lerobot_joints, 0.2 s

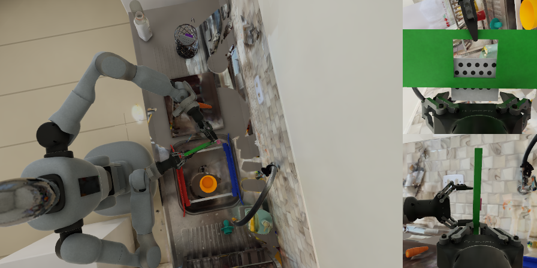R joints -22 64 -57 114 43 0 69, 529 59 162, 96 26 5, 26 -97 0, 12. L joints 149 44 -69 -77 21 -17 -56, 633 81 191, 41 -91 6, 28 7 -96, 101. Camera 537 16 1456, 3 9 -100, 98 -19 1
{"right_j1.pos": -22.3, "right_j2.pos": 63.5, "right_j3.pos": -56.8, "right_j4.pos": 114.0, "right_j5.pos": 43.2, "right_j6.pos": -0.3, "right_j7.pos": 69.2, "right_grip.pos": 12, "left_j1.pos": 148.6, "left_j2.pos": 43.7, "left_j3.pos": -69.0, "left_j4.pos": -76.9, "left_j5.pos": 20.5, "left_j6.pos": -17.4, "left_j7.pos": -55.6, "left_grip.pos": 100}

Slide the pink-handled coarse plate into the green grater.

{"right_j1.pos": -22.3, "right_j2.pos": 63.5, "right_j3.pos": -56.8, "right_j4.pos": 114.0, "right_j5.pos": 43.2, "right_j6.pos": -0.3, "right_j7.pos": 69.2, "right_grip.pos": 0, "left_j1.pos": 148.3, "left_j2.pos": 42.6, "left_j3.pos": -68.6, "left_j4.pos": -77.2, "left_j5.pos": 21.3, "left_j6.pos": -17.6, "left_j7.pos": -56.0, "left_grip.pos": 100}
